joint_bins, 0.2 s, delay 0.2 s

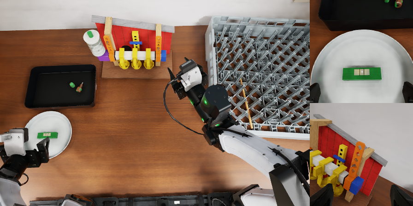R joints 24 89 36 50 0 -14, 415 -60 222, 91 42 -6, 42 -87 24, 59. L joints 64 72 30 -20 42 52, 219 426 95, 77 1 -64, 0 -100 -1, 85. Camera 70 27 792, 36 -1 -93, -4 -100 0

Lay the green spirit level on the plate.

done
